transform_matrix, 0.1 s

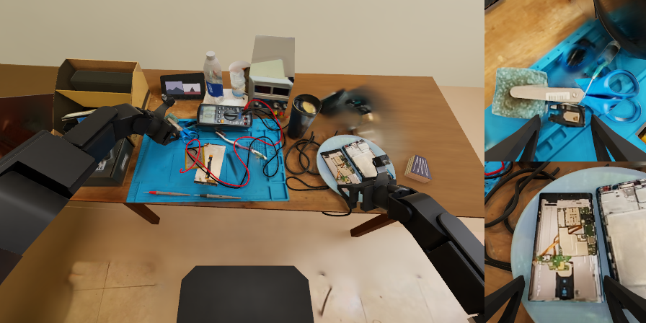R 472 -300 29, 64 28 -71, 30 -95 -11, 85. L 664 260 18, 39 -32 -86, -63 -78 0, 53. Base. Camera 219 28 600, 50 -1 -87, 0 -100 1
right matrix: 0.707 0.297 0.642 0.472 0.142 -0.949 0.283 -0.300 0.693 -0.109 -0.713 0.029; gripper: 0.085
left matrix: 0.670 -0.629 0.394 0.664 -0.544 -0.777 -0.315 0.260 0.504 -0.003 -0.864 0.018; gripper: 0.053
base: 0.000 0.000 0.000

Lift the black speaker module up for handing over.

right matrix: 0.701 0.299 0.647 0.468 0.137 -0.947 0.289 -0.299 0.700 -0.114 -0.705 0.048; gripper: 0.084
left matrix: 0.671 -0.630 0.391 0.664 -0.546 -0.777 -0.313 0.260 0.501 -0.004 -0.865 0.013; gripper: 0.052
base: 0.000 0.000 0.001
